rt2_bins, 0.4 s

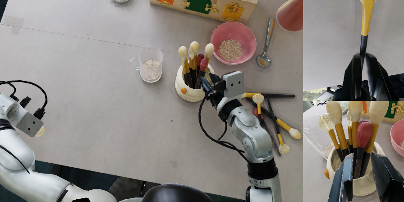R 387 -22 120, 69 62 -38, 57 -78 -25, 21. L 173 469 37, 2 22 -97, -95 30 5, 7. Camera 91 54 908, 24 6 -97, 25 -97 0

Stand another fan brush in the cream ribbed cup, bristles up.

0 128 128 128 128 128 128 191 128 128 138 128 128 128 255
